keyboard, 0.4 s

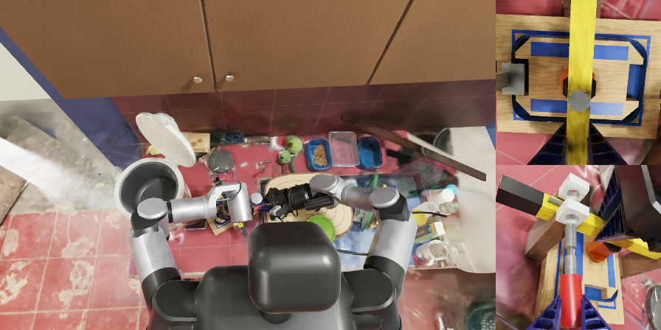R 29 1204 356, -83 56 -9, -44 -54 71, 18. L -74 1216 349, -16 96 23, 84 1 55, 17. Camera 1307, -1 91 41, 100 1 0

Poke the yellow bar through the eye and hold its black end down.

R> d3 f2 w3 x18 L> a1 f1 x17
